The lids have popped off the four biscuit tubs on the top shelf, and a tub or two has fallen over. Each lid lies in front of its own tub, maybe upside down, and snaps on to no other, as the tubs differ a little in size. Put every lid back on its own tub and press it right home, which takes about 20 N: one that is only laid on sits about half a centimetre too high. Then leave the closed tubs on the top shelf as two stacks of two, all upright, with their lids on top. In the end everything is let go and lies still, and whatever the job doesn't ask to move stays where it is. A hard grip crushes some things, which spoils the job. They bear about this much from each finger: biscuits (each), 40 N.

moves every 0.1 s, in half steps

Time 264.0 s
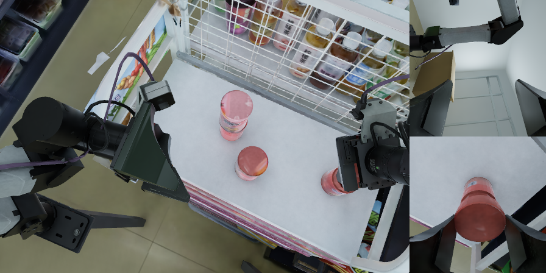C574 R577656277494594532598499521062 L493608262595489470491401508086

R497500490
R497500492
R496500495
hold
hold
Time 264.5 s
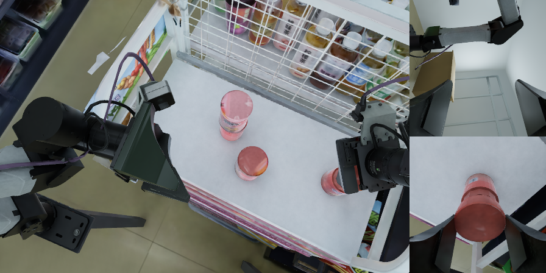C574 R577657275494595530598500521062 L493608262595489470491401508086

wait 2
R501504502
R502510503504500499490
R502516503
R504518505
R508514517509500498490
R506518513507500499490
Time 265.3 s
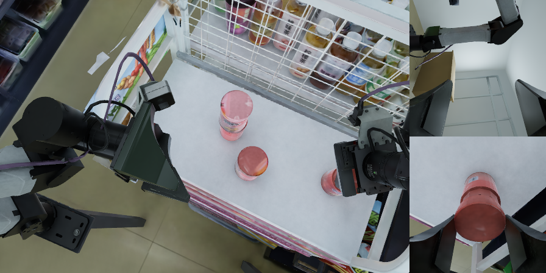C574 R577659274494595530598500521062 L493608262595489470491401508086

R502522506503500500490
R498524504
R502524509503500500490
R501526512
R502526509500500500490
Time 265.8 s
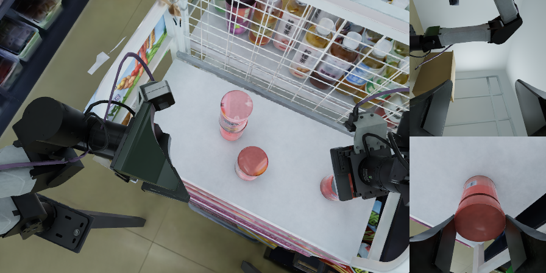C574 R577663272493596528598501521062 L493608262595489470491401508086

R500530503497500502490
R497542492492500503490
R494552482485500504490
R492562471481500505490
R489572460477500506490
R489562463479500506490
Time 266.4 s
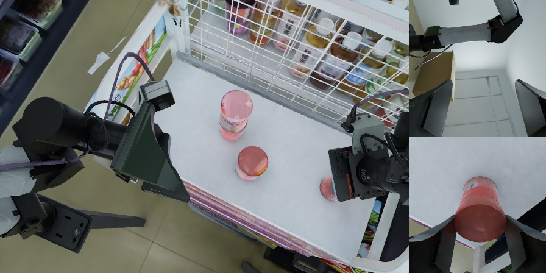C574 R576665272492596526598502521062 L493608262595489470491401508086

R489560463479500506490
R490558465478500505490
R490558465478500505490
R492560463478500505490
R491560466479500506490
R491560466481500505490
R490560465479500506490
R496538485490500503490
R502514506500500500490
R504504515506502498490
R506492523510500497490
R504454518510502497490
R502414509510502497490
R488392514513506497490
R475378520515510496490
R442388520513512497490
